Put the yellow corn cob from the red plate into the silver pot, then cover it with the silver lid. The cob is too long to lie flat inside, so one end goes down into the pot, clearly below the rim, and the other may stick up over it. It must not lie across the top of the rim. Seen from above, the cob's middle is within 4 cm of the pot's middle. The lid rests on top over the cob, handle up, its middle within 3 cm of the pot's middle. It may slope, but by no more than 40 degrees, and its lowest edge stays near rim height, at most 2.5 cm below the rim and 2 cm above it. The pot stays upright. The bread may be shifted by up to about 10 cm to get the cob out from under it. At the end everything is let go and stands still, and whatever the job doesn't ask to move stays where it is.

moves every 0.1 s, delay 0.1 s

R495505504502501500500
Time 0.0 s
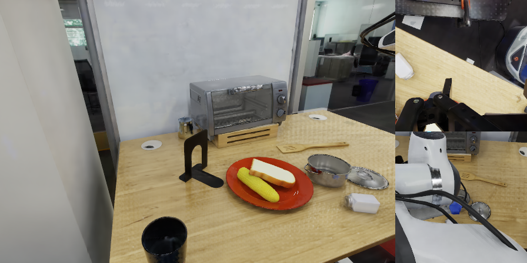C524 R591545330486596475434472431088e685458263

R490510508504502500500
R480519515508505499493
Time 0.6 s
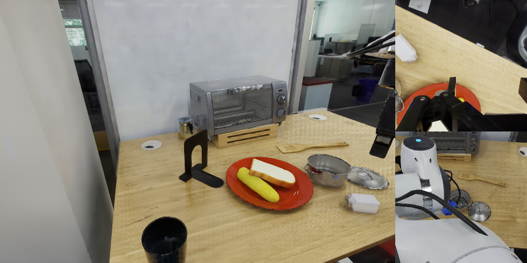C524 R580554338482598492429482433073e678454267

R444556539520513499493
R446555539519513499488
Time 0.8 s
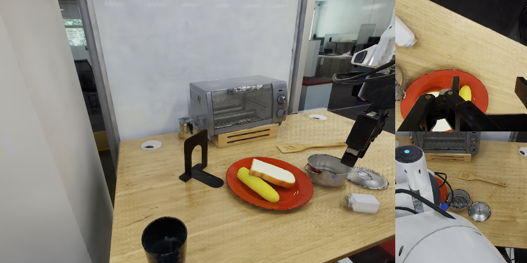C524 R572561343481598504424488436065e669450272

R450553540518512500494
R456546535514510500491
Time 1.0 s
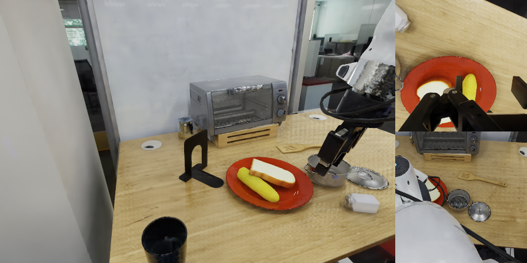C524 R564571349482597518420496441058e654447279

R460538531512508501500
R467527525508506502500
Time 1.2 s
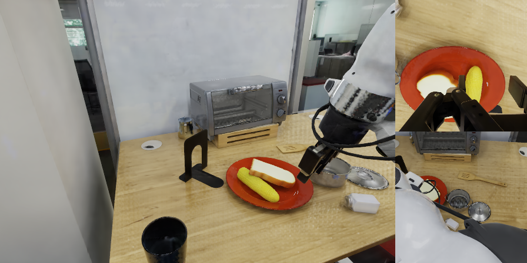C524 R560575352483595524418500443055e647446283

R473518519505505502500
R482509513502504502500
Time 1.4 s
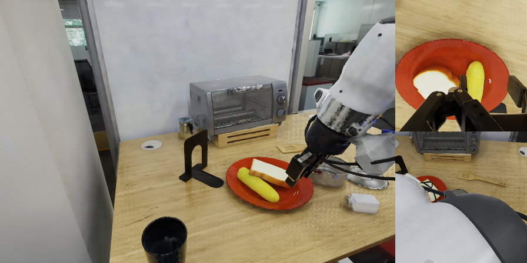C524 R557579355483595528417501445055e641446288

R488502509501503502500
R492498506
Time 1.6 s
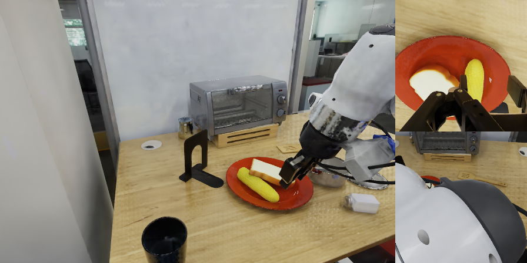C524 R555580356483594528416501446055e638446290

R494497505
R496497504
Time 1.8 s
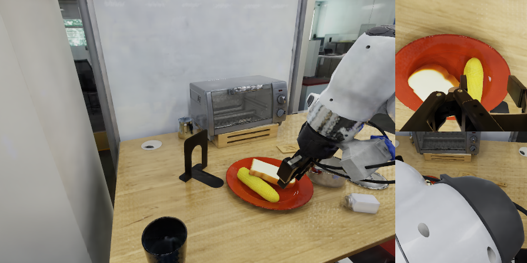C524 R555580356482594528416500446055e638446291

R496497504
R497498504
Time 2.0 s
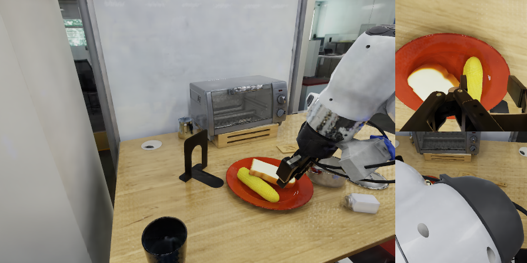C524 R554580356482594529415500447055e638446291

R498499503
hold
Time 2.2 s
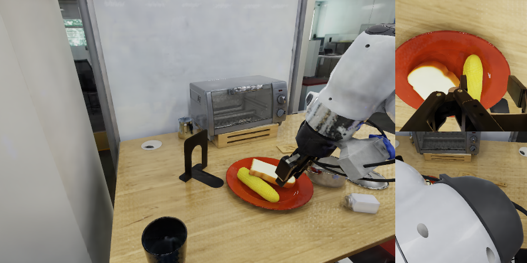C524 R554579357482594529415500447055e638446291

hold
hold
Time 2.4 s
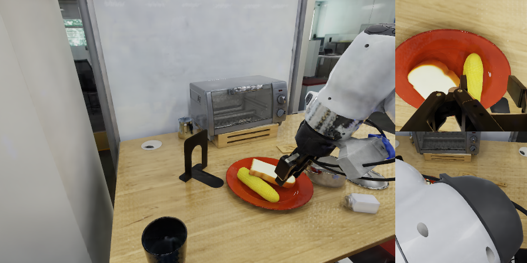C524 R554580357482594529415500447055e638447291

hold
hold
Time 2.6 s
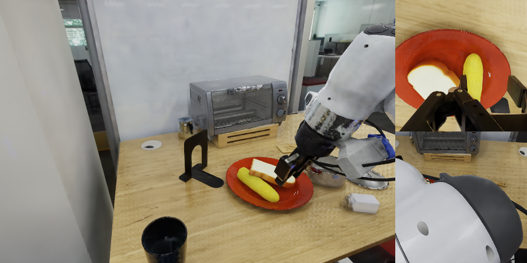C524 R554580357482594529415500447055e638447291

hold
R501505502
R501511504
R501519507
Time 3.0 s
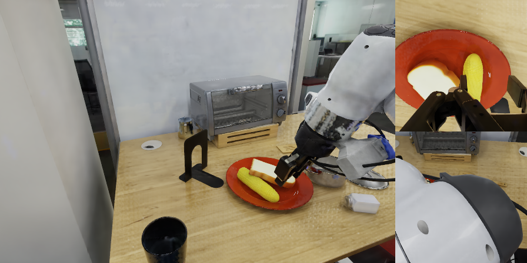C524 R554580357482594530415501447055e637447292

R501526509
R498531510
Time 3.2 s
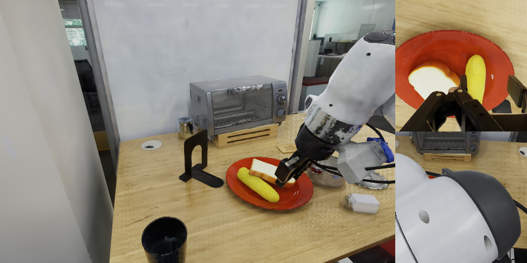C524 R555583358483593531416502446055e636447296

R495533511
R491534510
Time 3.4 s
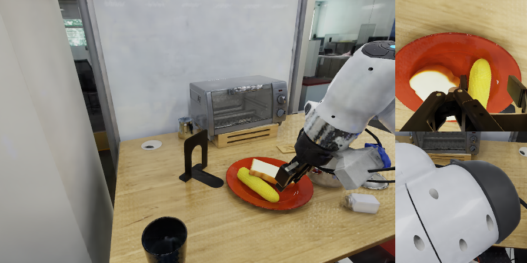C524 R556588360483593531416502446055e635448303

R489534510
R489531512
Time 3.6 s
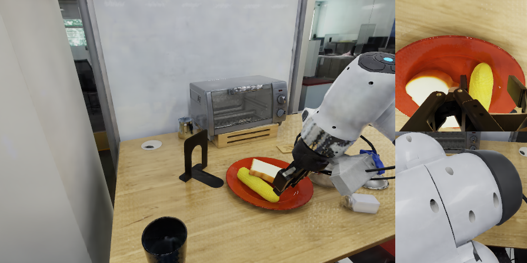C524 R554592361481593530416500446055e634450311

R490527515
R488520516
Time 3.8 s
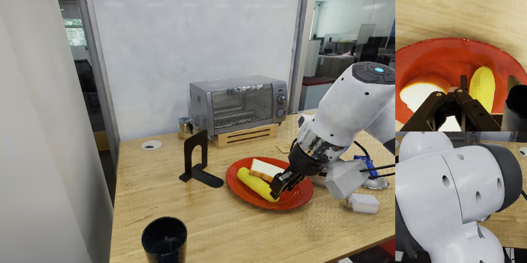C524 R553596363480594529416499447055e632453319

R487513518
R487509518
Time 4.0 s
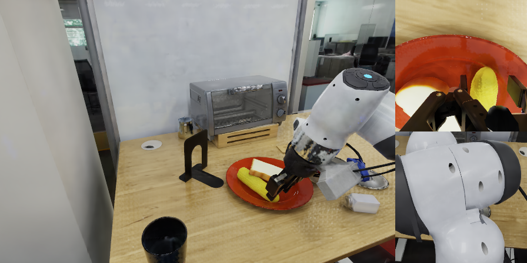C524 R551598365480594528415498447055e632455322

R489506518502499498500
R493505514502498497500
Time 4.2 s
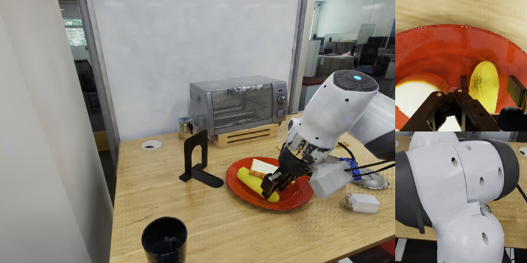C524 R549598368480594528415498448055e631456325

R496505511501498497500
R499505506501498497500
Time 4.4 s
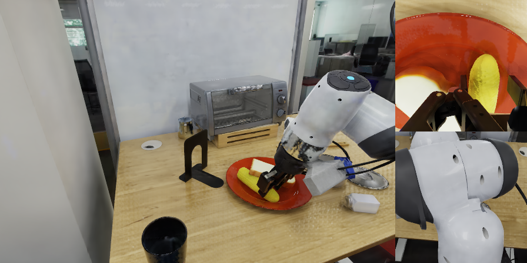C524 R548599369480594528415497447055e631457327

R501504504501498497500
R502504502501498496500
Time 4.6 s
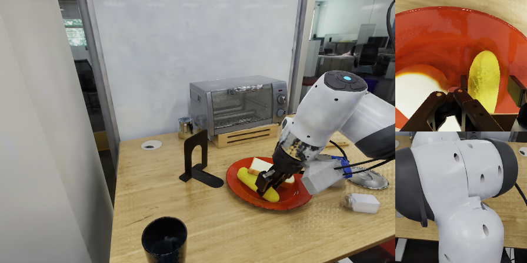C524 R547599370479594528415497447055e631457327

R503503502501498496500
R503503502501499496500
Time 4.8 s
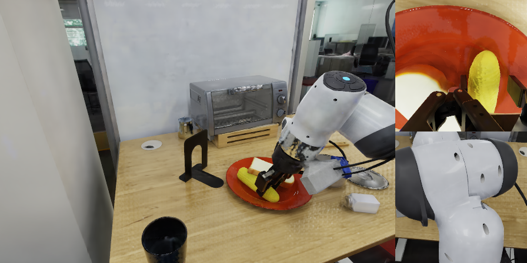C524 R547599370480594528415497447055e631457327

R503503501501499497500
R502502500
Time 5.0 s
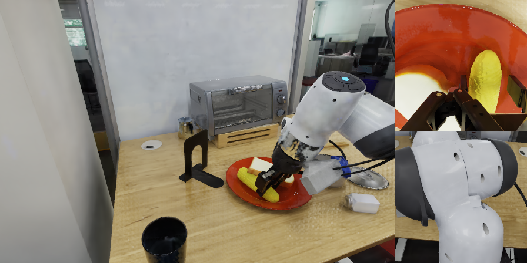C524 R548599370481594529416499446055e630457327

R502501500
hold
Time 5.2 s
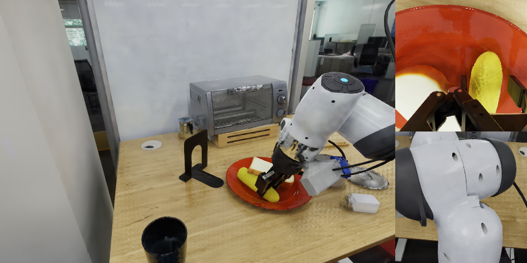C524 R548600370481594529416500446055e630458327

hold
hold
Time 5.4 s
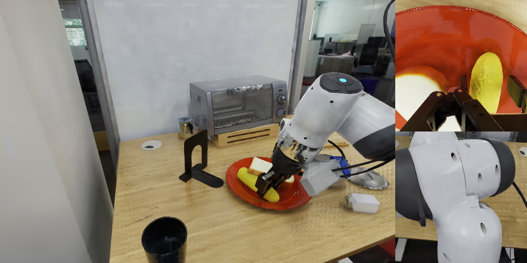C524 R548600370482594529416500446055e630458327

hold
hold
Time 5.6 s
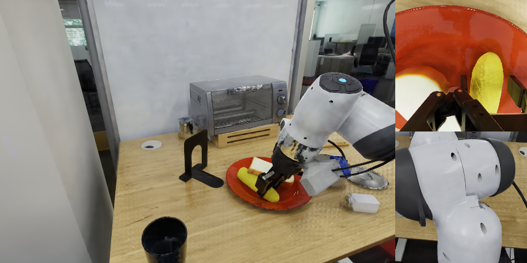C524 R548600370482594529416500446055e630458327

hold
R500499500500500500460
R500499500500500500460
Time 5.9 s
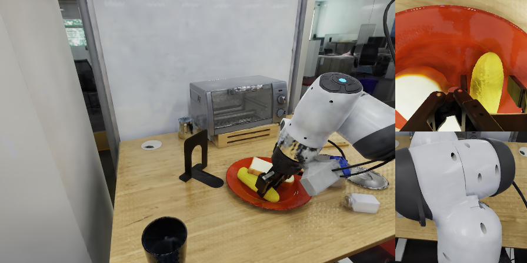C524 R548600370482594529416500446052e630458327

R500499500501500500460
R500499500501500500460
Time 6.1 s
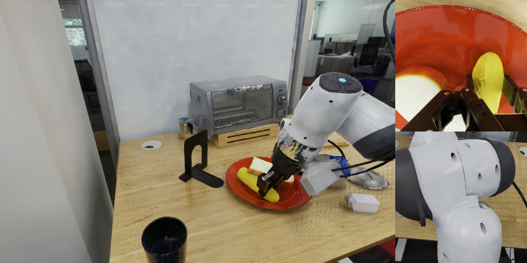C524 R548600370482594529416500446034e630458327

R500499500501500500466
R500499500501500500467
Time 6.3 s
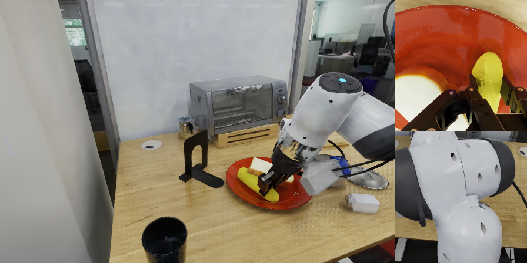C524 R548600370482594529416500446033e630458327

R500499500501500500467
hold
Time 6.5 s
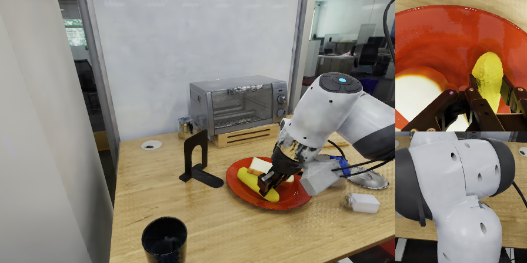C524 R548600370482594529416500446033e630458327

hold
hold
hold
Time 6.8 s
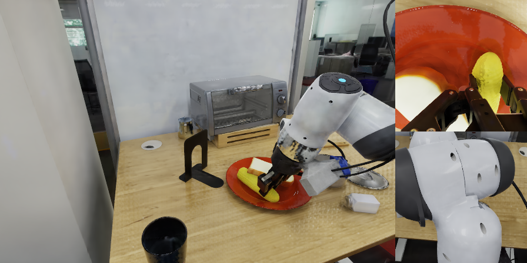C524 R548600370482594529416501446033e630457327

R499493498
R498488496
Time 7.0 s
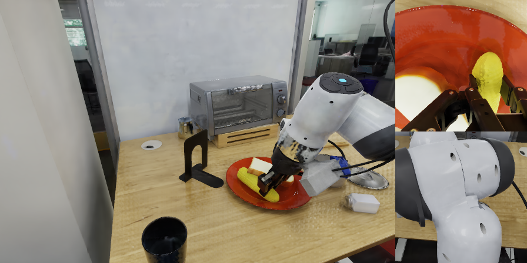C524 R548600370482594529416501446033e630457326

R492484488
R487483479
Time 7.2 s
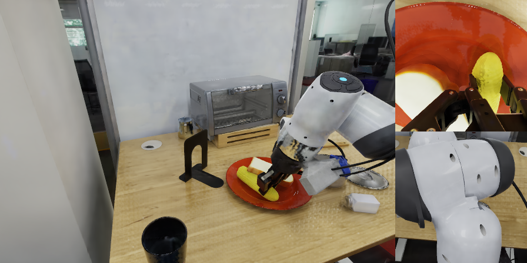C524 R546598370481594530416500446033e630457325

R489477473
R493471471
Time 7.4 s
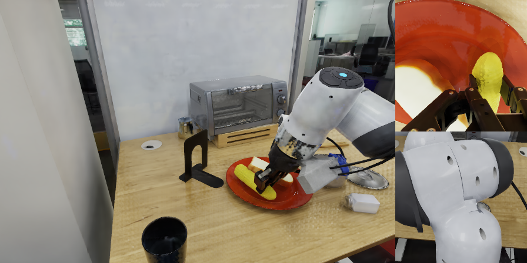C524 R543595367481593530415499447033e629455322

R506460479498500498490
R513466487
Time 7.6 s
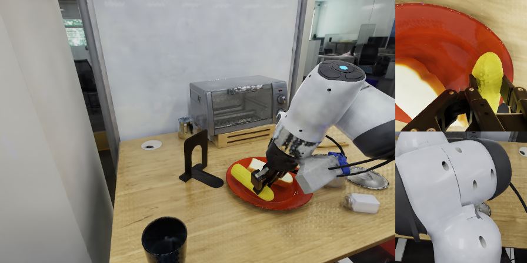C524 R540591363480594528415498447033e630453317

R522463494500499497490
R525470498501499497490
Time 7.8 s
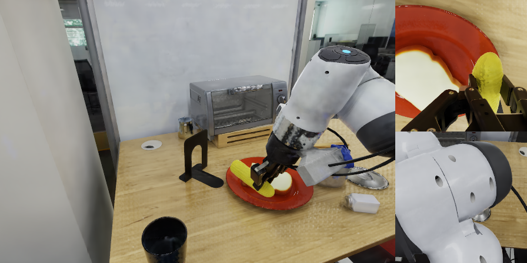C524 R541585362481594528415498447033e632450310

R542468504
R559465510501499498490
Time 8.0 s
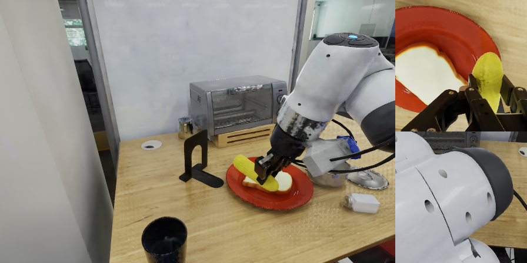C524 R544581362482595527415499447033e633448302

R576467516e534491424
R587468520501499498490e542494431
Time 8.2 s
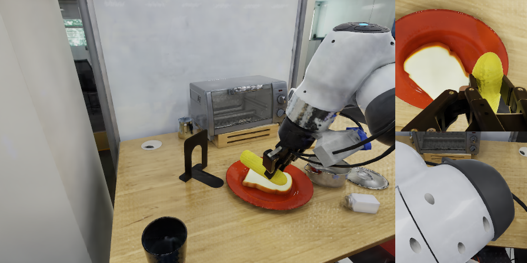C524 R555576365483595526415499447033e638447291

R590471520
R588475518
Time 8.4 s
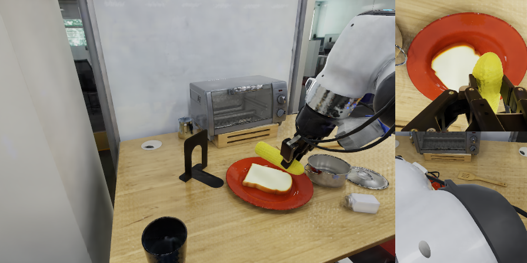C524 R565572369484595527415500448033e642446285

R585479515
R582482514498499500490
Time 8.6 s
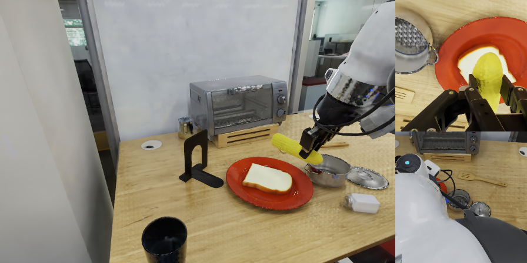C524 R578568373484595528415501448033e649446279

R575484512
R567485511
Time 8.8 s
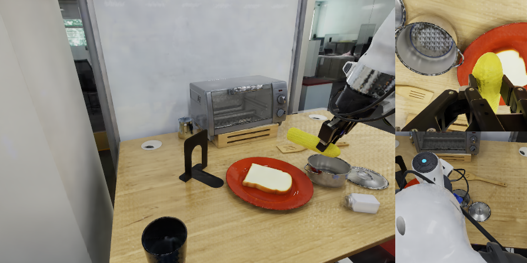C524 R592565376485595527414501448033e655447273

R555488508
R547491507
